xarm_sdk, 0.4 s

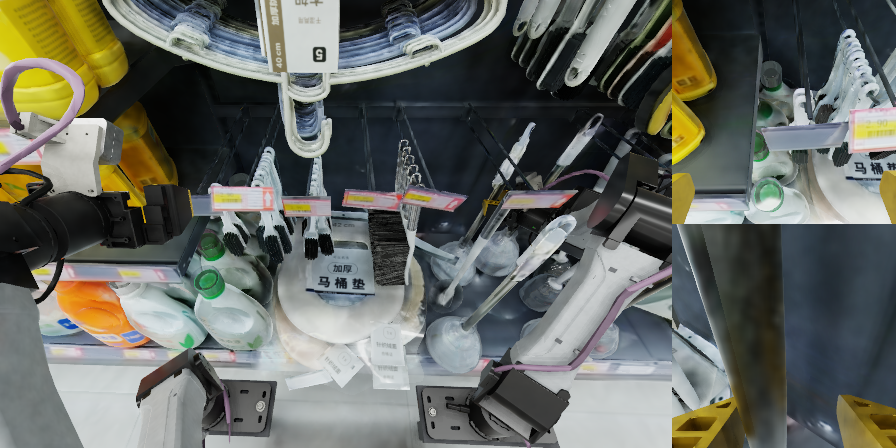R 466 -379 331, 80 56 -22, 57 -82 1, 46. L 193 274 598, 84 -2 -55, -1 -100 1, 94. Camera -58 6 862, 63 3 -77, 3 -100 -1
right.set_servo_cartesian([465.6, -379.0, 331.0, 178.2, -77.1, 36.8])
right.set_gripper_position(417)
left.set_servo_cartesian([193.4, 273.6, 598.0, 178.6, -56.8, 0.7])
left.set_gripper_position(850)

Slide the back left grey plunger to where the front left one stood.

right.set_servo_cartesian([463.1, -372.5, 319.0, 186.0, -77.3, 30.7])
right.set_gripper_position(410)
left.set_servo_cartesian([193.5, 273.5, 598.2, 178.6, -56.9, 0.6])
